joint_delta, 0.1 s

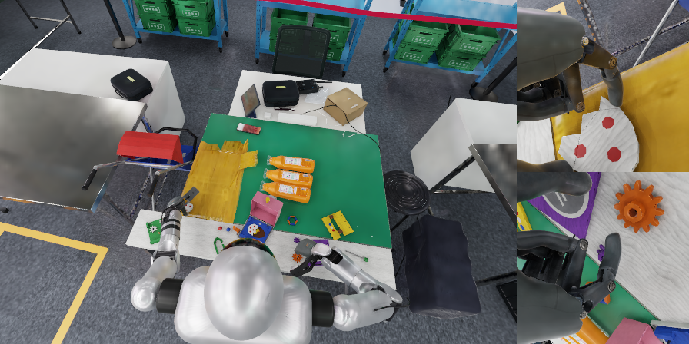R joints -22 -49 57 -104 51 25 -8, 273 -244 53, 0 2 -100, 49 87 2, 37, tips 16 98 123, 8 134 140, -4 97 79, -24 102 82, -45 98 76. L joints -32 10 9 -46 -48 -14 17, 496 398 16, 20 -25 -95, -89 -45 -7, 57, tips -5 -84 132, -7 -145 145, -11 -95 78, -31 -98 78, -52 -94 71. Camera -85 -23 1341, 54 2 -84, 8 -100 3

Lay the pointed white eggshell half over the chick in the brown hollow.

R500500500500500500500502t500500500i500500500r500500500 L504514498467509452494457t500500500
